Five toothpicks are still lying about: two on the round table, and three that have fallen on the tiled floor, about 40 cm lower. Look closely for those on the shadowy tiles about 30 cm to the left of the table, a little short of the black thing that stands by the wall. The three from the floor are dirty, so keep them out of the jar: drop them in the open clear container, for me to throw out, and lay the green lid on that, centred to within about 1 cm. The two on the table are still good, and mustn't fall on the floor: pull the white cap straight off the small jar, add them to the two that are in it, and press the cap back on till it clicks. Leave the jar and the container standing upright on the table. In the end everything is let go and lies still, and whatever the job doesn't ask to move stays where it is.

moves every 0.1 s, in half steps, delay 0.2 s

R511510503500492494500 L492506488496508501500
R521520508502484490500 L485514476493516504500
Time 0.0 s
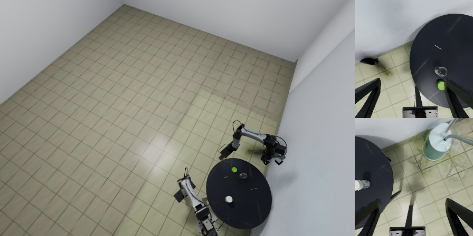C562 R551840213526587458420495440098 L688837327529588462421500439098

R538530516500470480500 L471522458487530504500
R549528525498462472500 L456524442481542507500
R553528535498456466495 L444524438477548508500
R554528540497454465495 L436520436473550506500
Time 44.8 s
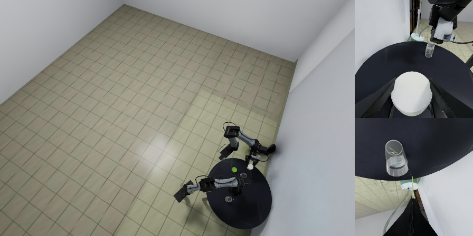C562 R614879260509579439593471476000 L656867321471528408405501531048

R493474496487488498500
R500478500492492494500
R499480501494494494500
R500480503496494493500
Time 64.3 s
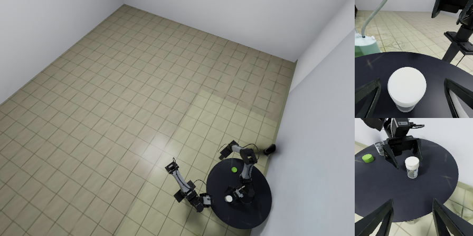C562 R571882256590544497498497400060 L611890263420533450445492583098

L571414531482496501500
L574436534489488503500
L578452539493482504500
L572466544500480506500
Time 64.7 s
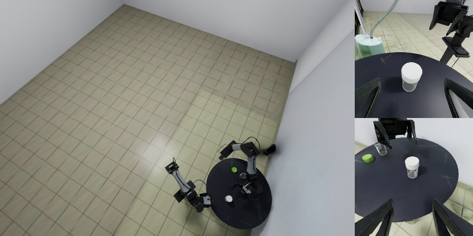C562 R571882256590544497498497400060 L626880269423531444439492579098

L571480551507476510500
L572486553508472512500
L561486547508474512500
L561486547510474513500
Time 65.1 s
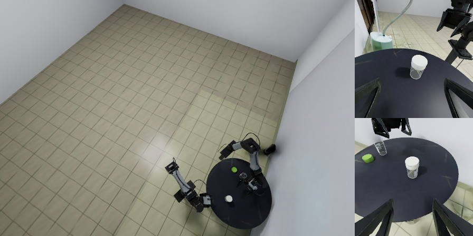C562 R571882256590544497498497400060 L637879275430531435430487570098

L562490548510470513500
L554492545508474512500
L555494547508472512500
L562496548508468512500
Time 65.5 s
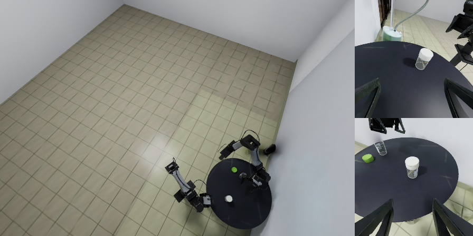C562 R571882256590544497498497400060 L647880281439532427421477556098

L556496544507472510500
L558496544507470510500
L563500545510466510500
L557500542508470509500
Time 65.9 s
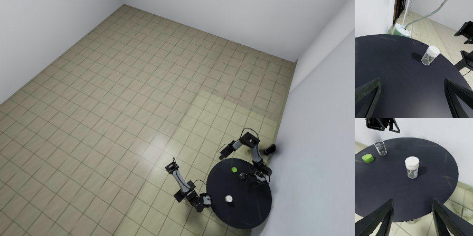C562 R571882256590544497498497400060 L656882287449532421415469542098

L558502544510468507500
L562504548510466507500
L557504545508468506500
L560506548508468506500
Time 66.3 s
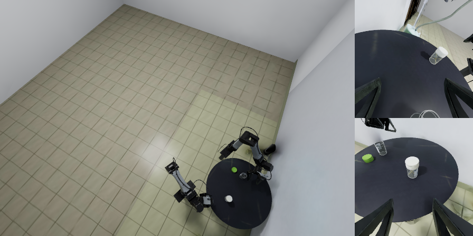C562 R571882256590544497498497400060 L667883294461535415411462525098

L562508551510466507500
L558508547510468504500
L558508550510468504491
L561512552511466506491
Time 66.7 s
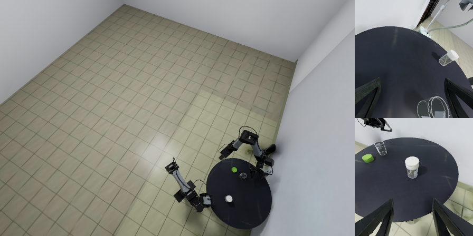C562 R571882256590544497498497400060 L677886300475538411410457507098

L558512550510468504493
L557516551511466506490
L558522555513466507491
L554524554513468507500
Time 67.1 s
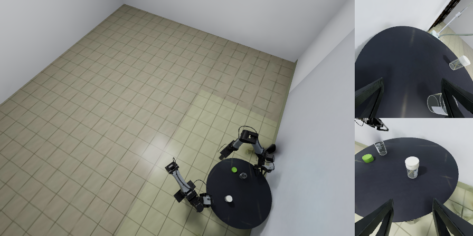C562 R571882256590544497498497400060 L688888308491543410412454488082

L555530555514466509492
L557538557514466512492
L554538554514468512500
L554542554515466510492
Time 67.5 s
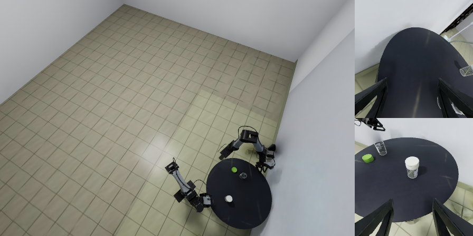C562 R571882256590544497498497400060 L697892315502547412417452472073

L557540557514464509492
L555538555514466509500
L552546558515466510492
L554548559515466510492
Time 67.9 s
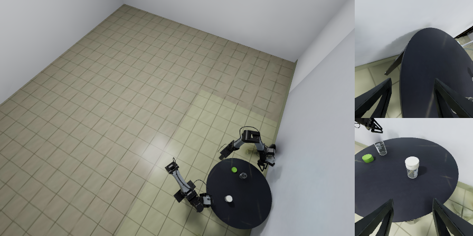C562 R571882256590544497498497400060 L706899324515555417427449454063

L551544556514468509500
L551546556515466507491
L555548558517466506491
L550548558517466509500
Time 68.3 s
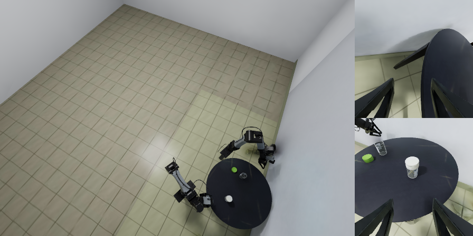C562 R571882256590544497498497400060 L712907330523560424437449441053

L548554559517466509492
L554552559517464506492
L551552559517466506500
L548556559520464506492
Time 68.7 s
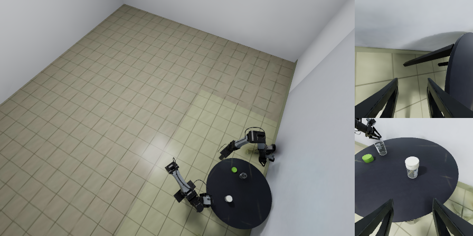C562 R571882256590544497498497400060 L717917338530568433450451428042

L548558559521464505492
L544560558520466506500
L541564560520464506500
L541566560521464505500
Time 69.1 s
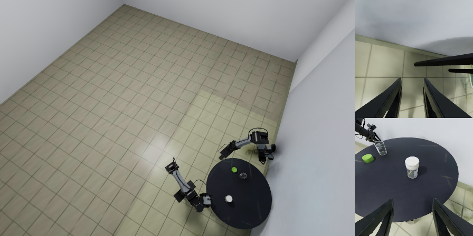C562 R571882256590544497498497400060 L721928345536575445465456417034

L537566559522464506500
L535568560522464506500
L537568562524462505500
L535566560523464503500
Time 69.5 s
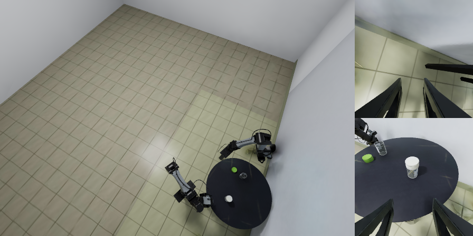C562 R571882256590544497498497400060 L725940351539582458479463409034

L534568562523462503500
L535568563523462503500
L532564560521462505500
L532564563523462503500
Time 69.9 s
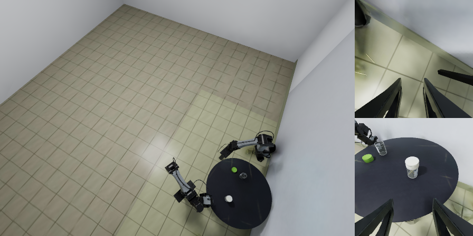C562 R571882256590544497498497400060 L729954358542587474497473404034

L535564563523460501500
L531560562523462501500
L527562563521460502500
L530564566523460501500
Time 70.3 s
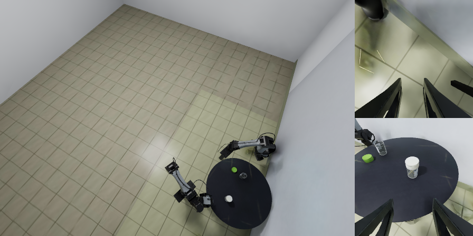C562 R571882256590544497498497400060 L732966364542590489514482403034

L530560563521462499500
L525560564521460499500
L522562567523458498500
L520560567521460496500
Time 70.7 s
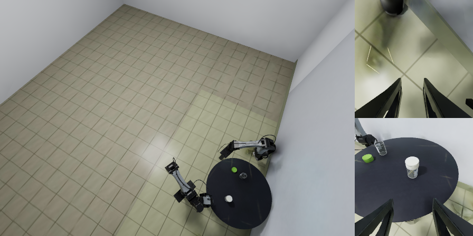C562 R571882256590544497498497400060 L734976370541591502527489404034

L513562565520462498500
L511558561518466496500
L511550555518468496500
L507540551516472496500
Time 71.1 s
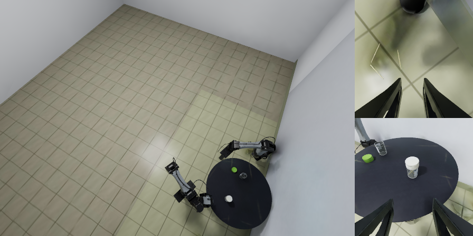C562 R571882256590544497498497400060 L736988376539591515542497409034

L507528545514476498500
L505524537511482497500
L505520531510488499500
L501520527507490499500
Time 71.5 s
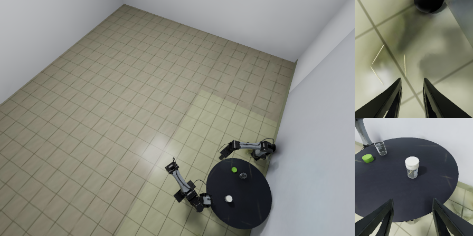C562 R571882256590544497498497400060 L737994380539589522550500414034

L502518526507492499500
L501516524507492499500
L504514524507494499500
L505514523507494499500
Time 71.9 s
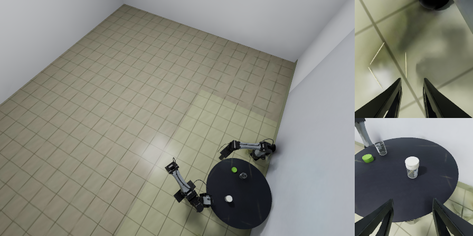C562 R571882256590544497498497400060 L736998380538590523551501414034

L505508523506494497500
L505504523506494497500
L505500523506494497500
L505498523507494499500
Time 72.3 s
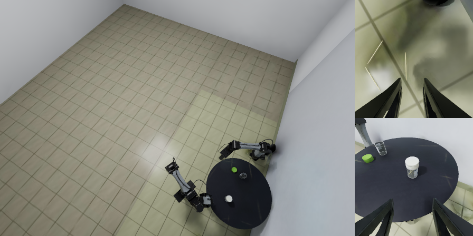C562 R571882256590544497498497400060 L736999380538589524551501414034

L505496523506494497500
L505498523506494497500
L505498523507494499500
L505498523506494500500
L505498523507494499500
L502498523506494500500
L499498523506494500500
L501498521506494500500
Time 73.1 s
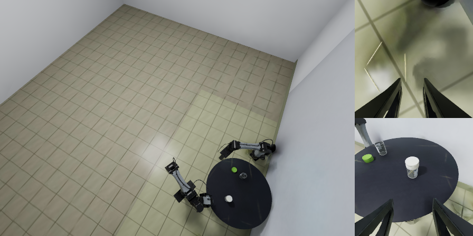C562 R571882256590544497498497400060 L737999380538589524551501414034

L501498521506494500500
L501498521506494500500
L501498521506494500500
L501498521506494500500
L502498520506494500500
L502498514
L501500507
hold
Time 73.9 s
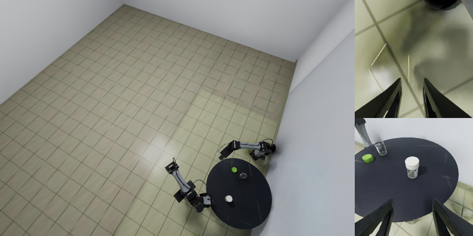C562 R571882256590544497498497400060 L737999383538589526553502415034

hold
hold
L500506506
L498510507
L496514510
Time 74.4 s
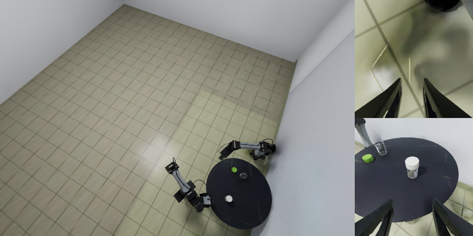C562 R571882256590544497498497400060 L737999383538589527554503416034

L496516510
L498516510500504500500
L501514507
L504514504
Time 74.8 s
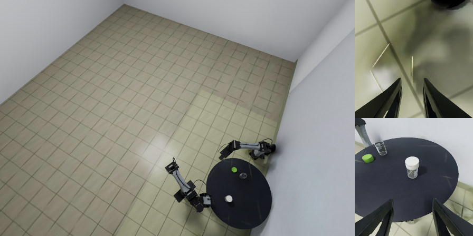C562 R571882256590544497498497400060 L736999385537589527555503417034

L506516500500506497500
L506514497500506497500
L503514497
L503514497
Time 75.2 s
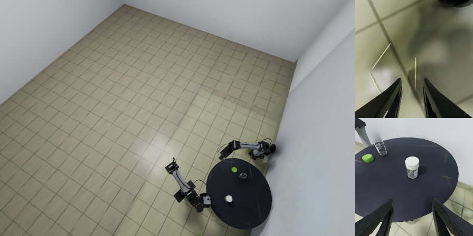C562 R571882256590544497498497400060 L736999386537589528555503417034

L506512497
L506514497
L506514497
L504516499
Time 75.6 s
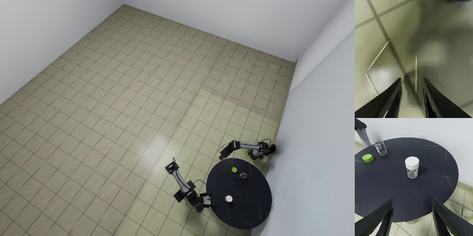C562 R571882256590544497498497400060 L736999386537588528555503417034

L504516499
L500514497
L493516496498506504500
L500500500500500500500
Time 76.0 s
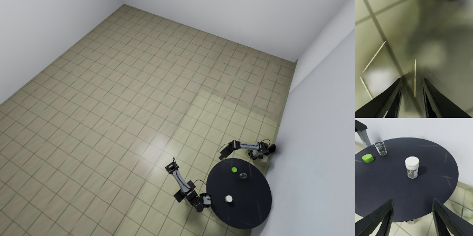C562 R571882256590544497498497400060 L737999386539588528555502417034

hold
hold
hold
L497502500500500500466
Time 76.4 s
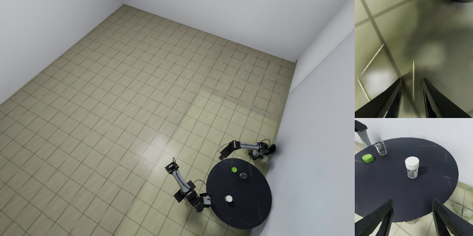C562 R571882256590544497498497400060 L738999386539588528555502417034

L497500500500500500466
L497502500500500500490
hold
hold
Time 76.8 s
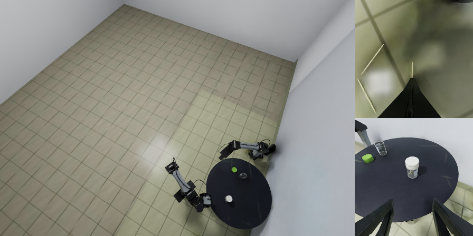C562 R571882256590544497498497400060 L738999386539588528555502417000

hold
L497466500
L497432500
L504404493497502503500
L531386487496502498500
L540364470491502503500
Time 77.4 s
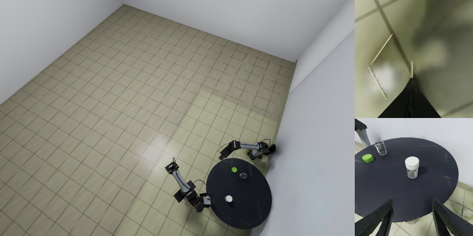C562 R571882256590544497498497400060 L731999386533590528555506417000

L522356454486502511500
L501356441480502516500
L496358429477502516500
L488362426476502515500
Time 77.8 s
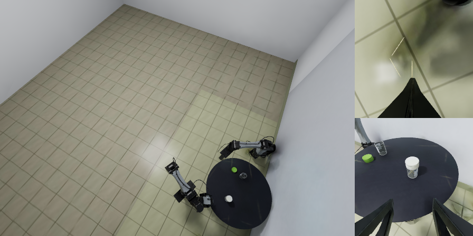C562 R571882256590544497498497400060 L729985383519595525555511417000

L483364425474502514500
L481364427474500514500
L481364427474500514500
L481364427476500512500
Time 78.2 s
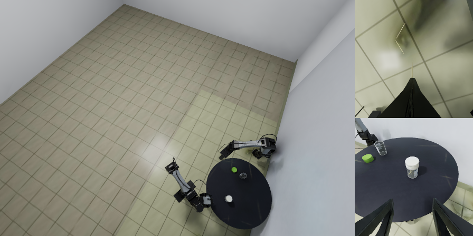C562 R571882256590544497498497400060 L724967376507598518553512416000

L479364426474500511500
L474366426474502511500
L468366426473500512500
L464368427471500511500
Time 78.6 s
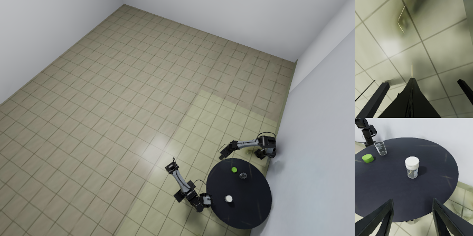C562 R571882256590544497498497400060 L717948368494599510552511415000

L466370424472500508500
L469368421473500506500
L467370419473500506500
L468370417472500505500
